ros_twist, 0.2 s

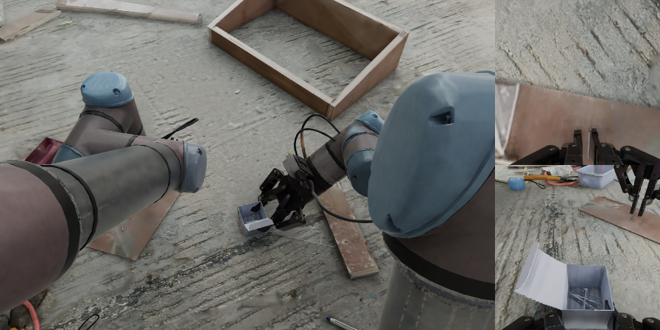R 498 -20 19, -18 72 -67, 97 24 0, 47. L 564 225 32, 0 -1 -100, -95 30 -1, 12. Camera 59 38 759, 62 -4 -78, -7 -100 0

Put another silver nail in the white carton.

right_twist: {linear: {x: 0.000, y: 0.000, z: 0.000}, angular: {x: 0.00, y: 0.00, z: 0.00}}
right_gripper: {position: 0.047}
left_twist: {linear: {x: -0.001, y: -0.005, z: 0.000}, angular: {x: -0.02, y: -0.02, z: 0.00}}
left_gripper: {position: 0.012}
